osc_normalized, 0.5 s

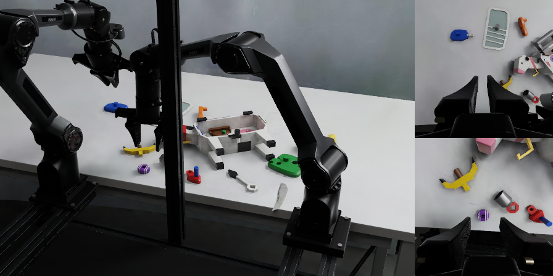R 142 138 75, 3 6 -100, -3 -100 -6, 50. L 248 274 183, 46 -3 -89, -8 -100 0, 15. Camera -943 -322 740, 84 24 -49, 27 -96 0

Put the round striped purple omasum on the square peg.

[-0.093, 0.053, -0.056, -0.015, 0.011, -0.019, 0.02, 0.000, 0.002, 0.000, 0.000, 0.000, 0.000, 0.71]
